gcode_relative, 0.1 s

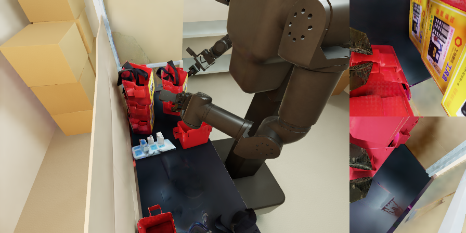R 172 -395 142, 77 3 -64, -35 -81 -47, 13. L 236 -188 141, 20 -67 -72, -33 -74 59, 16. Camera 357 505 784, -13 -68 -72, -98 18 0

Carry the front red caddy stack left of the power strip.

T1 G91 G1 X1.0 Y9.3 Z10.5 A0.0 B0.4 C0.9 S0.0
T2 G91 G1 X-1.6 Y10.4 Z10.6 A0.1 B0.0 C1.0 S0.0
